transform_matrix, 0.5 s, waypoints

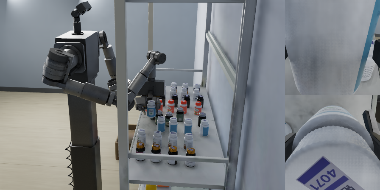R 436 -90 181, 1 0 -100, -100 6 -1, 50. L 434 -86 139, 27 -95 -13, -96 -28 1, 67. Camera 558 -1776 867, -10 93 -34, 99 10 0
right matrix: -0.056 -0.998 0.008 0.436 -0.998 0.056 0.002 -0.090 -0.002 -0.008 -1.000 0.181; gripper: 0.050
left matrix: 0.047 -0.961 0.272 0.434 -0.120 -0.276 -0.954 -0.086 0.992 0.012 -0.129 0.139; gripper: 0.067

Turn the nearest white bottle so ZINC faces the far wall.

right matrix: -0.053 -0.999 0.005 0.435 -0.999 0.053 0.000 -0.090 -0.001 -0.005 -1.000 0.181; gripper: 0.035
left matrix: 0.047 -0.961 0.273 0.434 -0.121 -0.276 -0.953 -0.086 0.992 0.012 -0.129 0.139; gripper: 0.047
